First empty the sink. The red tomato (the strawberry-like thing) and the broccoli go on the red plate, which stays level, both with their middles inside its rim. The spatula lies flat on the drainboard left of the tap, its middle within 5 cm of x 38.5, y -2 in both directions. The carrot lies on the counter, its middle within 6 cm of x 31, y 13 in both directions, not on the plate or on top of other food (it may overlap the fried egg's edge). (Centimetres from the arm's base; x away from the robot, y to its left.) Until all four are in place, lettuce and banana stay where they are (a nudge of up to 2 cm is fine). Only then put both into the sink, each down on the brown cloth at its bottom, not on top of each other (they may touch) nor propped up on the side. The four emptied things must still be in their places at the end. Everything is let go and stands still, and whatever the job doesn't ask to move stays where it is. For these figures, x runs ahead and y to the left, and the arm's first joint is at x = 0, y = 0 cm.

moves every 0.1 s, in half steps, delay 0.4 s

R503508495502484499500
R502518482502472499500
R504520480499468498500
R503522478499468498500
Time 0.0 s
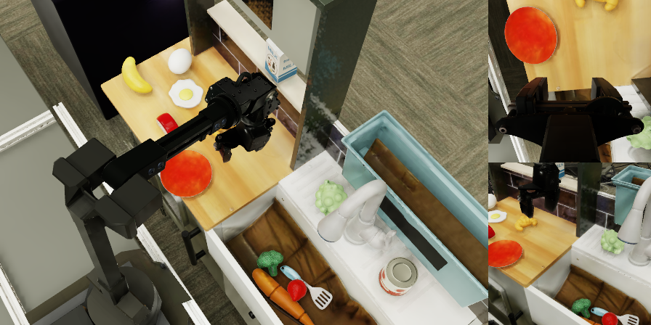C563 R497686351482598497588517544049

R502522476500468500500
R502520474498468501500
R504518473497468499500
R505518471497470499500
R506518468498470501500
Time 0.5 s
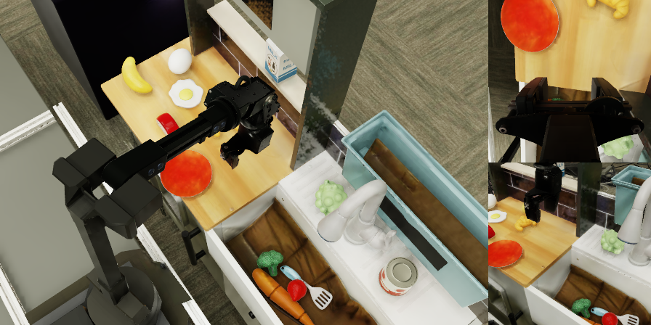C563 R498689350487599498572511569049

R510516467498470501500
R511514463500470500500
R511514458502470499500
R512512456501472497500
R514506455501472497500
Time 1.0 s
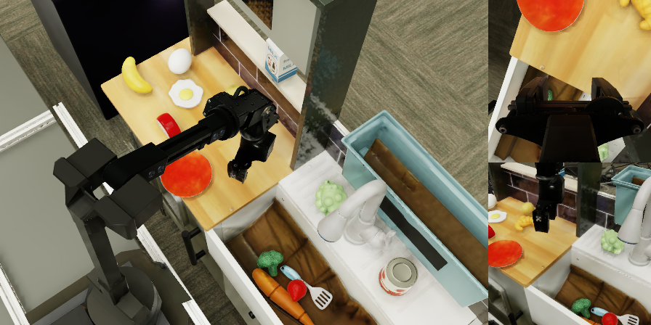C563 R499693346491599494544509590049

R514500453501472497500
R514500453501472497500
R511502458501470496500
R510504461499470496500
R508506461499470498500
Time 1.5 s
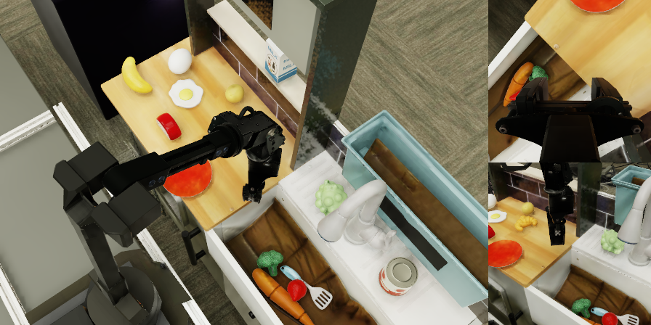C563 R502697339496600494511507599049

R507508464499472498500
R507510464499472496500
R506512466499470496500
R505520465499470498500
R506526462499470498500
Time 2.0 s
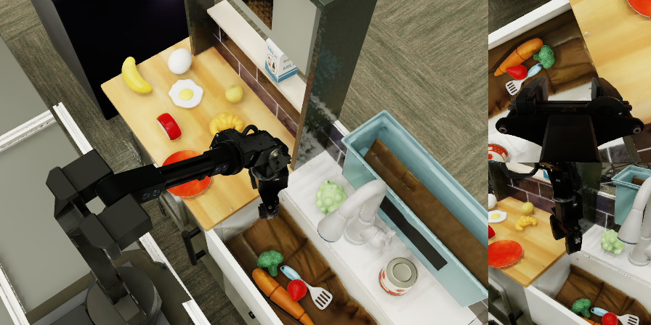C563 R506698332502600494477506597049

R504534463497472499500
R502542463497472499500
R499552466496470499500
R495560468494470502500
R492538475495486504500
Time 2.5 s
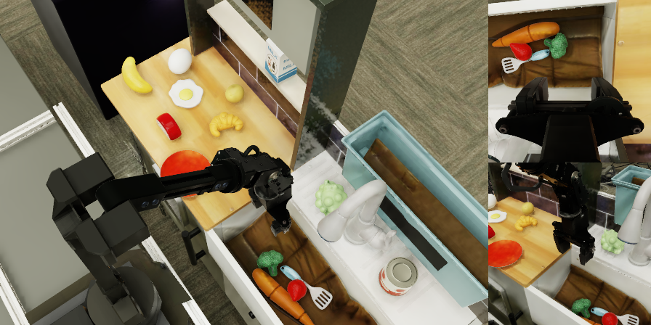C563 R509702326510600497446507584049

R492534477495490504500
R495536480497484499500
R490540478496486501500
R489526480495492504500
R492522482495494504500
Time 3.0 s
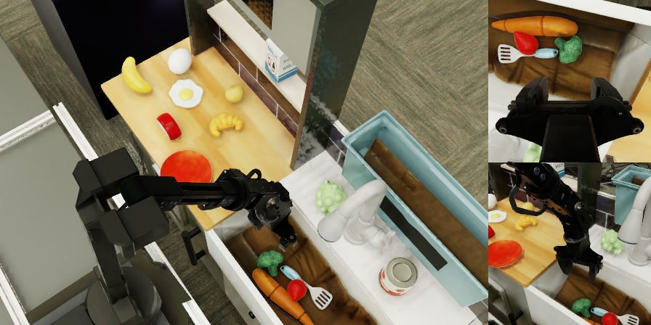C563 R511712322514599499426512566049

R494522483497492503500
R492522482497492503500
R492520482497496503500
R490518484497496503500
R490518482497494503500
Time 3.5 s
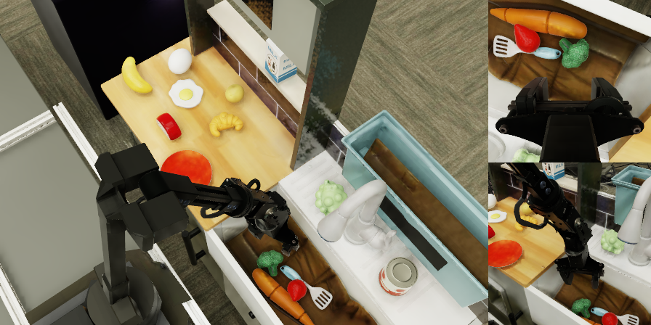C563 R512718321517599500418514555049

R492516482497494503500
R492512484
R491508486497504503500
R491504486497506503500
R491502486497506503500
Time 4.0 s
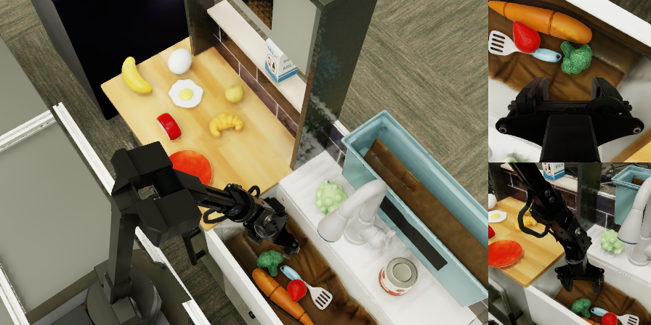C563 R512722320518598501413516547049

R491502486497504505500
R489504487499504504500
R495502491
R496500495
hold
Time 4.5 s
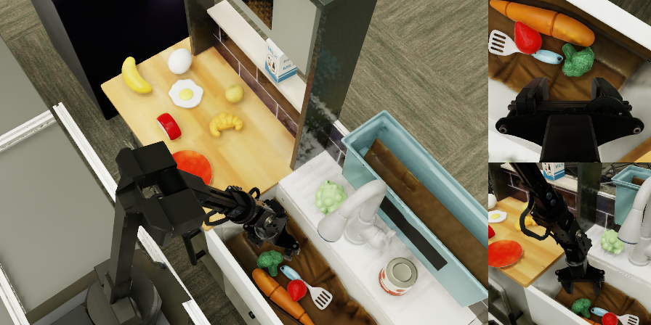C563 R512723319518598500412516545049

hold
R502518499
R504534501503500503500
R507544502
R510544503503500501500
R507538502
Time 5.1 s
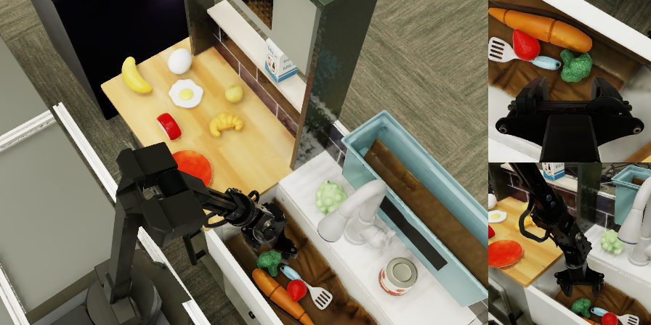C563 R511724318517599499413515546049

R509528501
R507516502
R506504504
R505500503502500499494
R505500503502498499494
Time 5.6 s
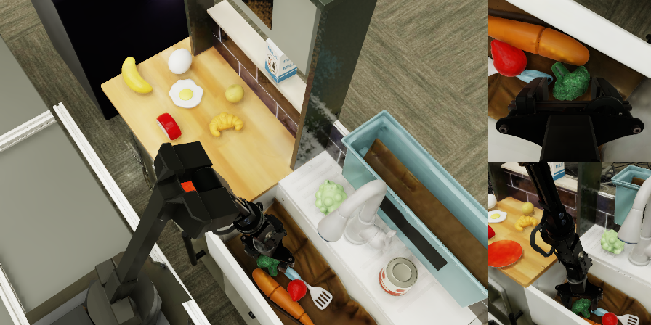C563 R510734317513599500412512546049

R508500504501498497488
R508500504499500498488
R503500503499500498488
R501500504500498500488
R501500502500498500494
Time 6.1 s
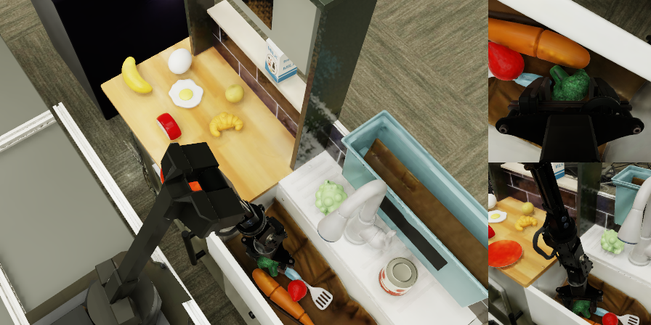C563 R510735317513599500412511546042

R501500502500500500494
R492480501500500500494
R484458501500500500504
R488438502
R492430503
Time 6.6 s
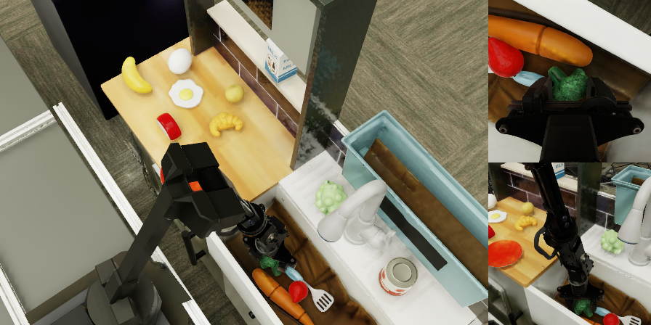C563 R511735317513599500412512547039

R495456504
R497482503
R494496500
R494496500
R494496502
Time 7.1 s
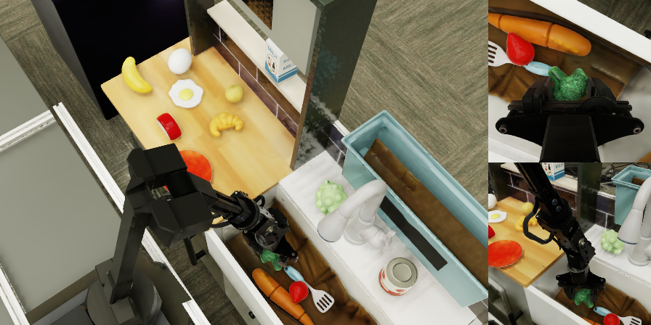C563 R511725317515599501413512548039

R496496501
R494498500
hold
hold
hold
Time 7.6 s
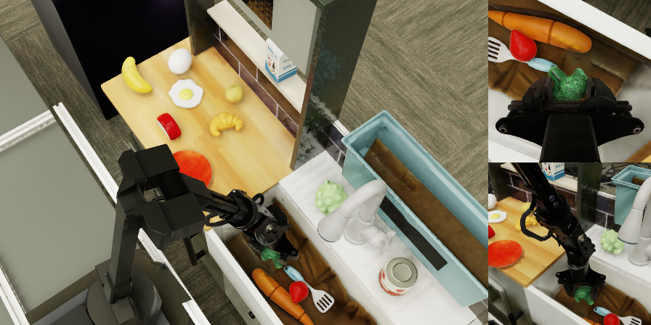C563 R511724318515599501413513548039

hold
R491478505497500499500
R480458511493500498500
R470438525492498494500
R461430534489498493500
R452434544494494500500
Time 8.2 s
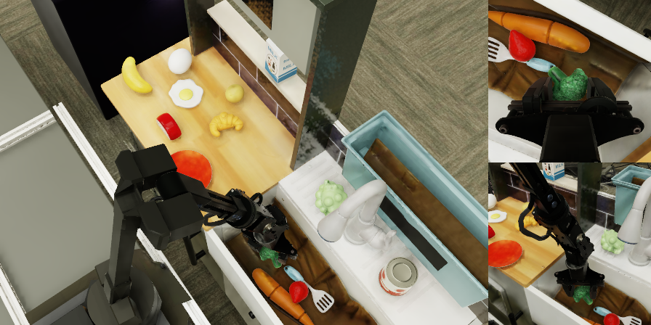C563 R510723318514599500413512548039

R443440551496490508500
R447458554500492513500
R449472555504492513500
R461480547505494509500
R458484546503494509500
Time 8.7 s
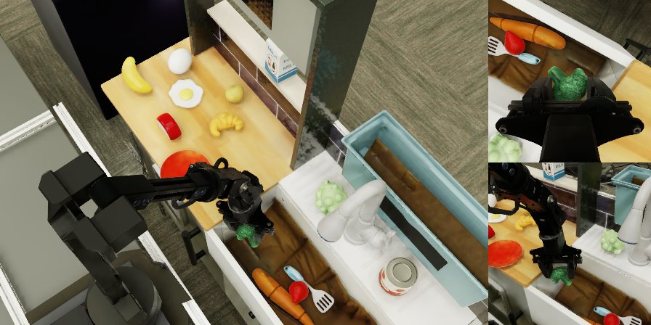C563 R498708323511599491412514545039

R452486550504494511500
R455490547503494509500
R457500542503494508500
R462506536502496506500
R469510532502496506500
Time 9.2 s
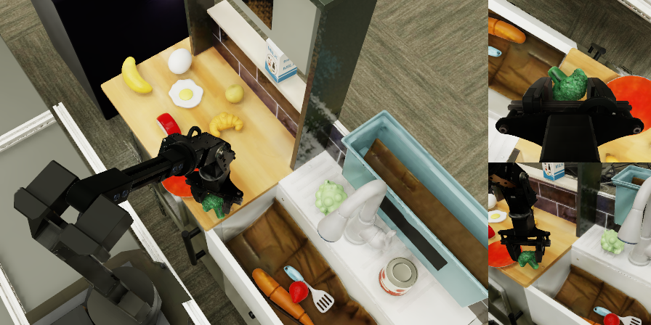C563 R485702335499600492409503540039

R475510527501496504500
R487516517
R495520510
R500522506
R499520504
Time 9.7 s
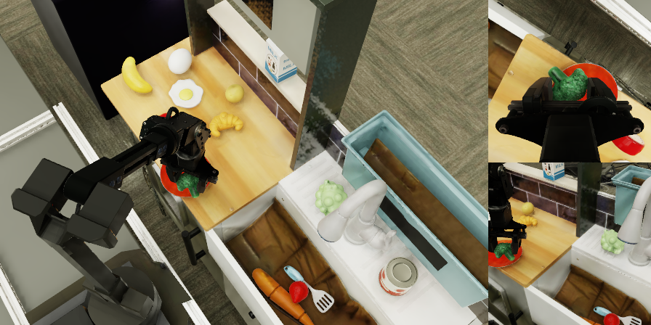C563 R474702343493600494407495536039

R499518504
R499520504
R499520504
R499516504
R501512502498500501514
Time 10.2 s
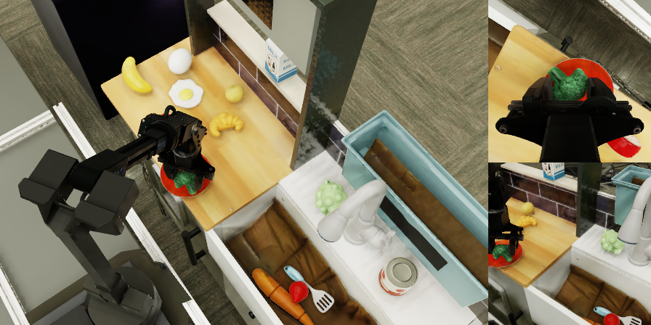C563 R473705346493600496406495535039

R501512504500500500510
R498512501498502501507
R501506502
R501504502
hold
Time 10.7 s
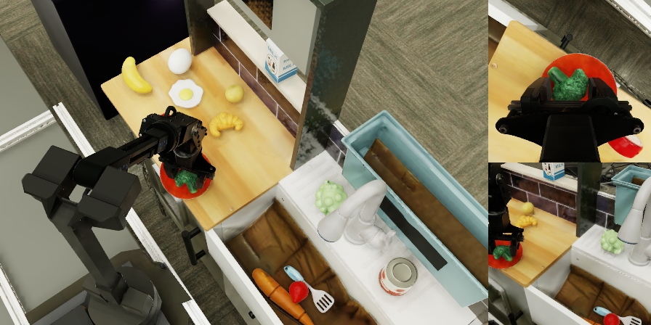C563 R473707346494600496406495535044

hold
hold
hold
hold
R503478501
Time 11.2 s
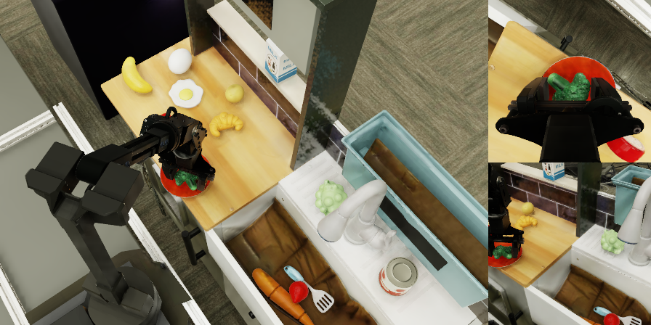C563 R473708346493600496407495535047

R505456503
R508456499501512496500
R515464499502524489500
R513478496502530487494
R512486498504534486494
R511490494503534484488
R511492494503532484488
R509492497506532485488
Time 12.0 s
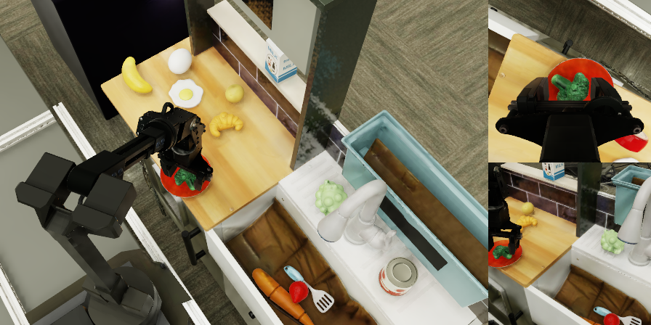C563 R473703345495600494412498548046

R508494491504532486491
R509494490504532486495
R510494492506532485500
R524492477506532487500
R538492464504532488500
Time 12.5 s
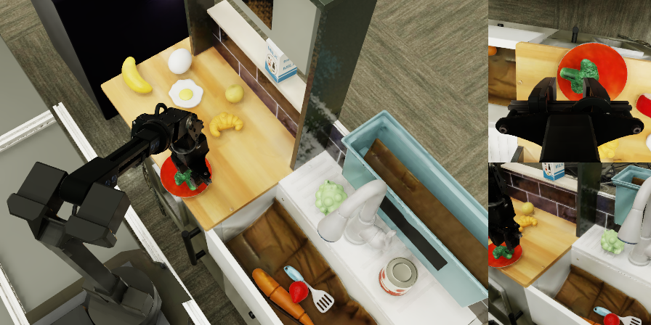C563 R476701345505600496434506575028

R552490453504536486500
R560492448506536487500
R544494462506526492500
R546494461504524492500
R555494456505528490500
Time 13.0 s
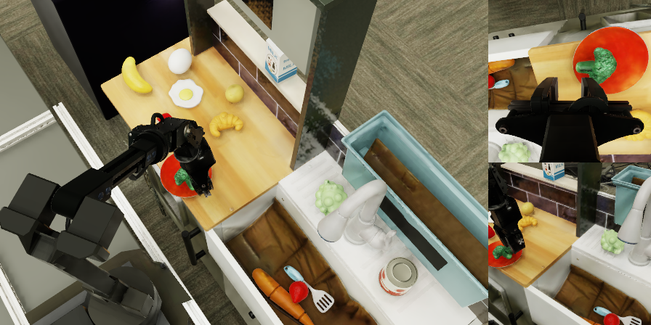C563 R481700341515599497459509591026

R552494455505528490500
R548498456505530490500
R552500455506536487500
R552506455508538485500
R550512454508538487500
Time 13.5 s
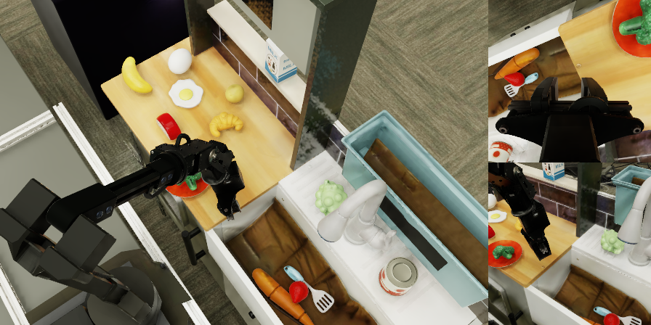C563 R493699331522598497482507598026

R544520456509538490500
R541530459508538491500
R536538463511538496500
R532546464513536502500
R529554467515538506500
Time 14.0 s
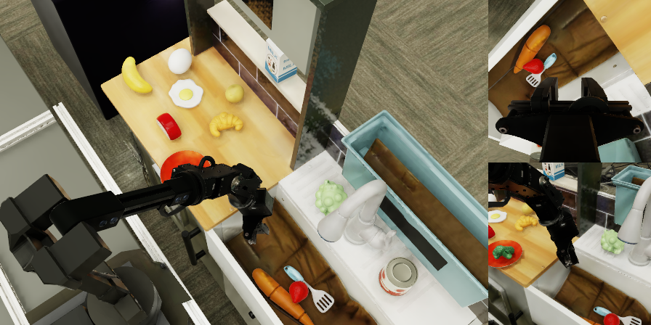C563 R506700323533594498512498599026

R528558471515536506500
R523558473512534504500
R516552480510528505500
R511544483508520504500
R511524488504514501500
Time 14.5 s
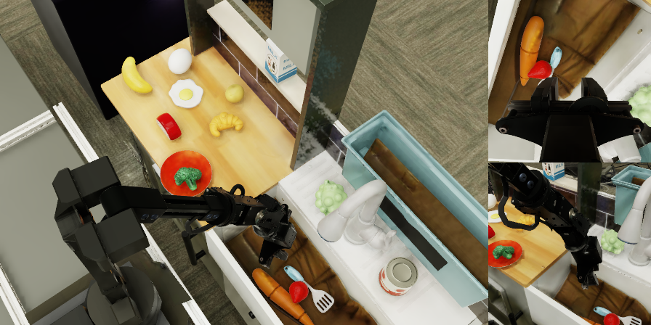C563 R515711317534594500543484589026

R509518490504512501500
R512520492506512500500
R509520490503510501500
R509516490503508501500
R510514492503508501500
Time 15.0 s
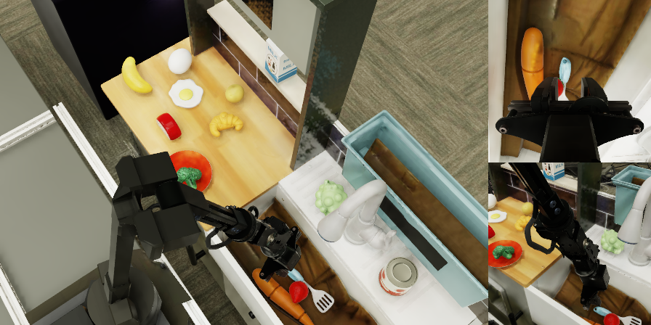C563 R517722314530595502560479577026

R510514492502508499500
R509512490504508499500
R509512490502506499500
R508506493
R506502494
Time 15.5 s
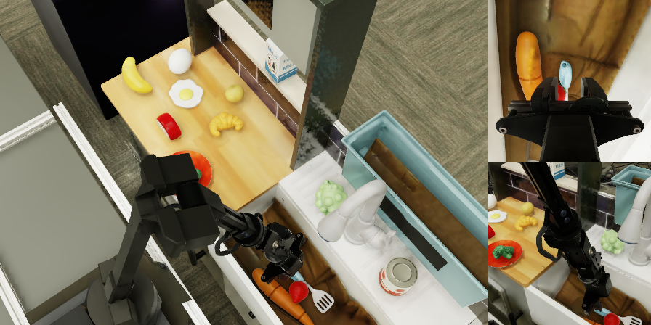C563 R518727313529596503566477571026

R504498494
R507498496
R504500494
R504498494
R505498496
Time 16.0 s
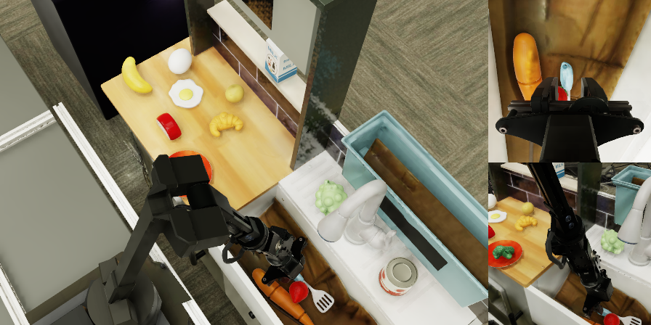C563 R519729313529596504569477569026

R504498499
hold
hold
hold
R500518500515498499500
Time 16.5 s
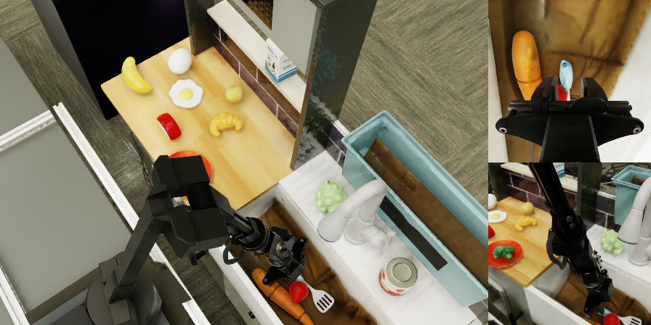C563 R520729313529596503569476569026

R501536504529496499500
R499548496522500503500
R501548497514502504500
R503538503507500502500
R505530503
R503516501
